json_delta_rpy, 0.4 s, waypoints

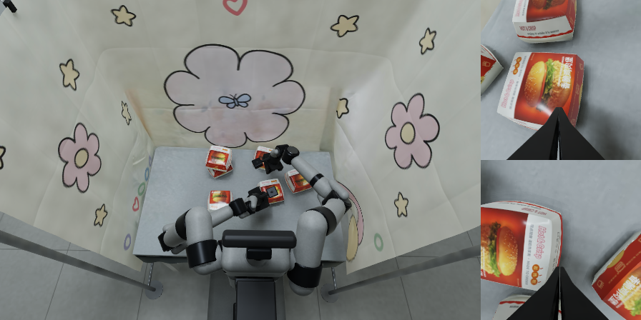R 472 -88 115, -21 20 -96, 92 38 -12, 1. L 341 -78 111, 44 -57 -69, -89 -39 -24, 0. Camera -169 44 1326, 51 1 -86, 2 -100 0

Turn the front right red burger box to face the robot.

{"right": {"position": {"x": 5.7, "y": -10.4, "z": 2.5}, "rotation": {"roll": -2.1, "pitch": 1.6, "yaw": 1.2}}, "left": {"position": {"x": -12.0, "y": -16.0, "z": 3.0}, "rotation": {"roll": -1.7, "pitch": 2.4, "yaw": 3.8}, "grip": 0.02}}
